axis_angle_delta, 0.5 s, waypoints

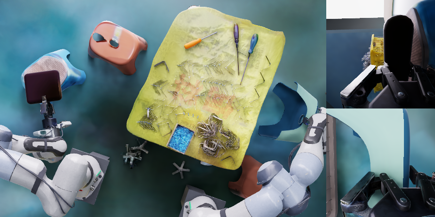R 606 -720 -140, 22 15 -96, -3 -99 -16, 46. L 250 665 -145, 87 49 -3, -3 -1 -100, 38. Camera 410 51 1592, 0 0 -100, 33 -94 0

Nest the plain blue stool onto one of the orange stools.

right position: 0.0 0.0 0.0; rotation: 0.38 0.10 -0.92 0.1; gripper: 0.6
left position: 0.4 0.7 -2.8; rotation: 0.20 -0.88 0.44 2.1; gripper: 0.0
